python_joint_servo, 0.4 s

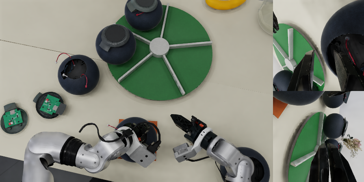R joints -32 -42 2 13 -37 -60 38, 324 -95 133, 47 79 -39, 12 38 92, 0. L joints -66 37 -64 -36 39 54 -73, 275 -16 115, 46 -39 -80, -63 49 -60, 25. Camera 140 -23 842, 32 7 -95, 21 -98 0
right.servo_j([-0.566, -0.737, 0.043, 0.231, -0.650, -1.043, 0.658])
right.gripper.move(0.000)
left.servo_j([-1.150, 0.641, -1.122, -0.624, 0.675, 0.940, -1.273])
left.gripper.move(0.025)

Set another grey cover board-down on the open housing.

right.servo_j([-0.576, -0.754, 0.107, 0.109, -0.488, -0.897, 0.858])
left.servo_j([-0.891, 0.877, -0.790, -0.874, 0.592, 1.140, -1.313])
left.gripper.move(0.026)
